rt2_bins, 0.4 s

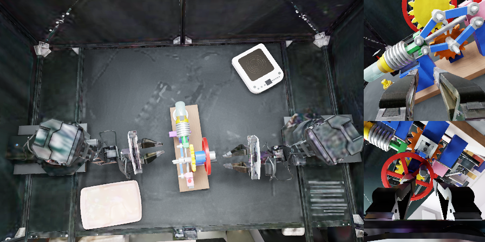R -78 -133 116, -10 100 1, -86 -8 -50, 27. L -27 99 102, 9 -100 1, -86 -8 -50, 19. Camera -158 24 1053, 23 -1 -97, -4 -100 0

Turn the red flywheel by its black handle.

0 128 128 128 128 128 128 127 128 128 128 128 128 128 160
